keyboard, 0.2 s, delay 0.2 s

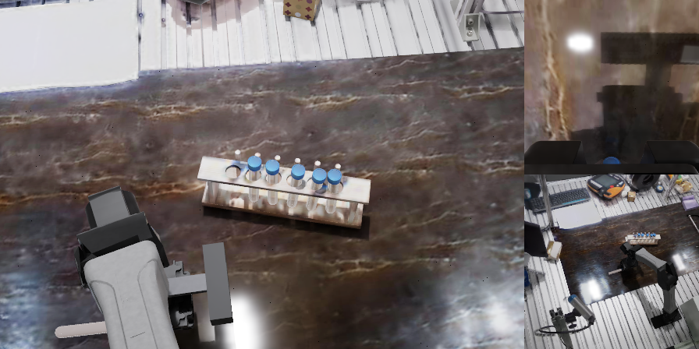R -175 783 230, 2 100 4, 14 3 -99, 15. Camera 805, 0 86 50, 100 0 0

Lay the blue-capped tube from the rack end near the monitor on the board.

> w1 x15
